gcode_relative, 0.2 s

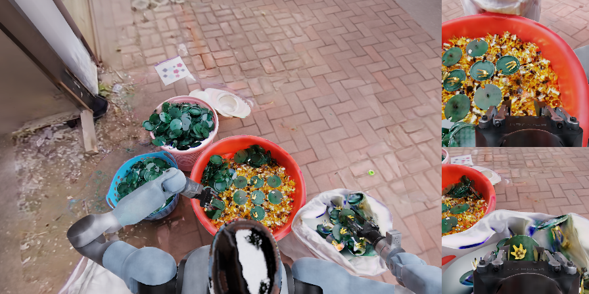R 267 -534 590, 71 16 -69, 21 -98 0, 40. L 319 37 512, -12 -67 -74, -95 30 -12, 39. Camera 1 50 1694, 47 0 -88, 3 -100 2

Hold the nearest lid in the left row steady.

T1 G91 G1 X-5.9 Y-0.4 Z20.5 A0.0 B0.0 C0.0 S39.6
T2 G91 G1 X0.0 Y0.0 Z0.0 A0.0 B0.0 C0.0 S40.0
